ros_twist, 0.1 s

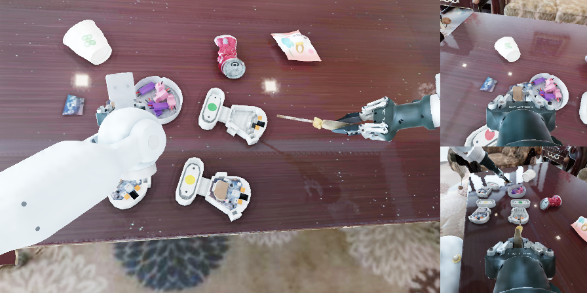R 551 -244 111, 20 69 -69, 95 -30 -3, 20. L 631 221 50, 64 9 -77, 17 -98 3, 25. Camera 156 200 866, 41 -21 -89, -10 -98 19

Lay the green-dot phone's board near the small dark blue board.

right_twist: {linear: {x: 0.000, y: 0.000, z: 0.000}, angular: {x: 0.00, y: 0.00, z: 0.00}}
right_gripper: {position: 0.000}
left_twist: {linear: {x: 0.002, y: 0.042, z: -0.096}, angular: {x: 0.09, y: -0.03, z: 0.15}}
left_gripper: {position: 0.000}
